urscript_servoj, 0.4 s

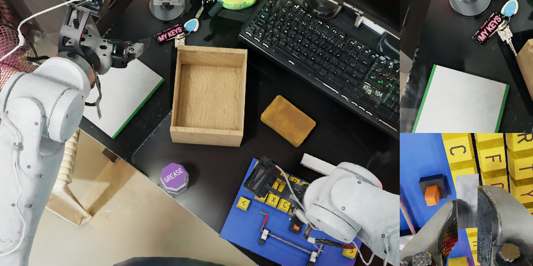R joints -15 -38 -7 -112 -28 1 66, 337 -166 105, 10 11 -99, 91 -41 5, 11. L joints 68 -77 -84 -106 73 0 -61, 563 225 272, 82 -15 -55, -18 -98 0, 120. Camera 186 4 1079, 25 4 -97, 17 -98 0
servoj([-0.2669, -0.6591, -0.1285, -1.9498, -0.4889, 0.0134, 1.1564]) # right
rq_move(231) # right
servoj([1.1935, -1.3480, -1.4635, -1.8541, 1.2772, -0.0032, -1.0573]) # left
rq_move(0) # left

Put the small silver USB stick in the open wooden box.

servoj([-0.2573, -0.7388, -0.0557, -1.9029, -0.4483, 0.1323, 1.1264]) # right
rq_move(255) # right
